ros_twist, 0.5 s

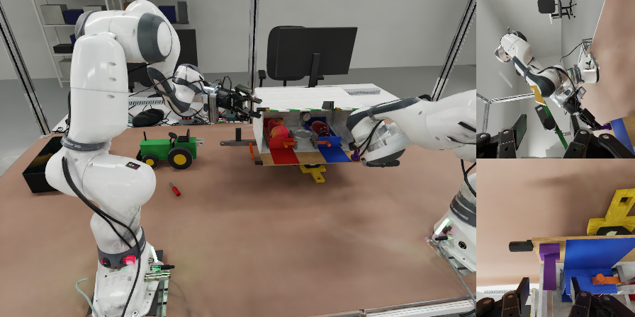R 369 -335 163, 79 -5 -61, 5 100 -1, 52. L 386 86 342, -60 -80 -9, 15 -1 -99, 55. Camera -546 287 723, 84 -11 -53, -13 -99 1

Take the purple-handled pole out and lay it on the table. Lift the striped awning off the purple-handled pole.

right_twist: {linear: {x: 0.000, y: -0.001, z: 0.000}, angular: {x: 0.00, y: 0.00, z: 0.00}}
right_gripper: {position: 0.052}
left_twist: {linear: {x: 0.000, y: 0.000, z: 0.000}, angular: {x: 0.00, y: 0.00, z: 0.00}}
left_gripper: {position: 0.055}
